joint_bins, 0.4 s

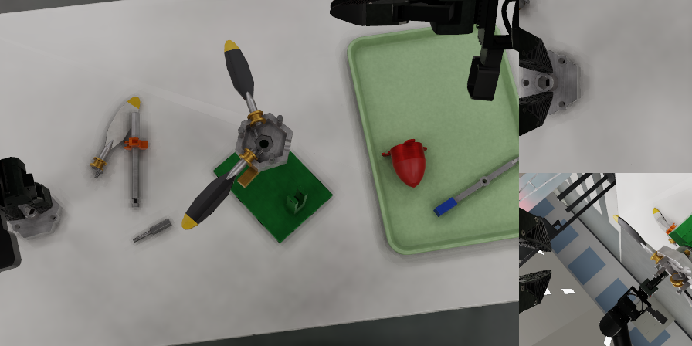R joints -60 -35 48 -56 111 -45 -64, 592 -89 305, 14 98 -11, -71 18 68, 24. L joints -88 55 -119 -71 -39 -52 -36, 437 384 37, 0 0 -100, -18 98 0, 24. Camera 151 55 1082, 28 -3 -96, -10 -99 0

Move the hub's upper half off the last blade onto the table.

127 122 127 113 124 117 138 69 128 127 128 129 128 128 128 100
